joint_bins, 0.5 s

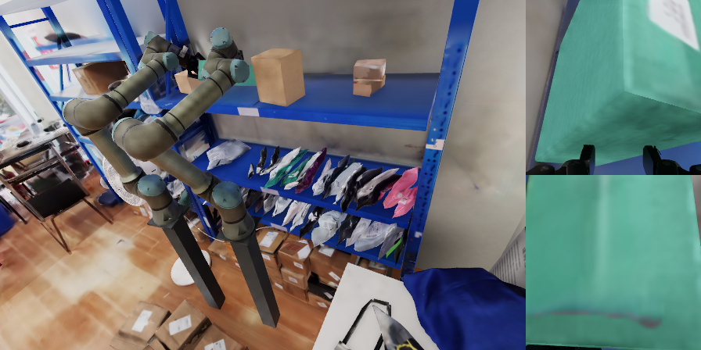R joints 65 -117 101 -116 -58 78, 491 -135 117, 74 25 -63, 66 -11 74, 44. L joints 78 -97 84 -113 -123 -93, 530 77 114, 35 -64 -69, -83 14 -54, 44. Camera -687 -790 470, 70 40 -59, 36 -91 -19

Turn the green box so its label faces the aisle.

128 118 168 64 132 136 126 127 119 162 74 134 130 127
